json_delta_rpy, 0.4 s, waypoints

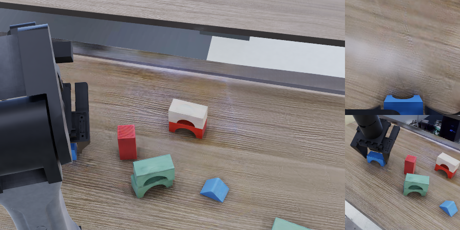R 262 119 22, 40 12 -91, 30 -96 0, 74. Camera -249 -186 764, 64 13 -76, 20 -98 0

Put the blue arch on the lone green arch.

{"arm": {"position": {"x": 2.8, "y": 1.0, "z": 0.1}, "rotation": {"roll": 0.5, "pitch": -0.3, "yaw": 0.5}}}
